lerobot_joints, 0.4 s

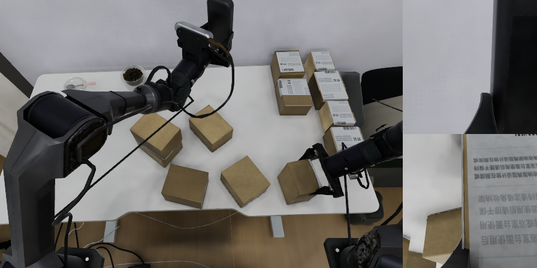R joints -26 122 -38 50 44 11, 213 -272 94, -7 60 -79, -99 -13 -1, 80. L joints -32 129 -82 0 -47 2, 524 -44 343, 83 -55 7, -56 -83 0, 62. Camera -1 3 770, 48 1 -88, -3 -100 -3
{"right_j1.pos": -25.7, "right_j2.pos": 122.2, "right_j3.pos": -38.0, "right_j4.pos": 50.4, "right_j5.pos": 44.3, "right_j6.pos": 10.6, "right_grip.pos": 80, "left_j1.pos": -32.2, "left_j2.pos": 129.3, "left_j3.pos": -81.6, "left_j4.pos": -0.2, "left_j5.pos": -47.5, "left_j6.pos": 1.5, "left_grip.pos": 62}

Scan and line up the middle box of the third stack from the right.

{"right_j1.pos": -15.1, "right_j2.pos": 111.5, "right_j3.pos": -38.9, "right_j4.pos": 39.0, "right_j5.pos": 39.9, "right_j6.pos": 22.1, "right_grip.pos": 61, "left_j1.pos": -32.2, "left_j2.pos": 129.3, "left_j3.pos": -81.6, "left_j4.pos": -0.2, "left_j5.pos": -47.5, "left_j6.pos": 1.5, "left_grip.pos": 45}
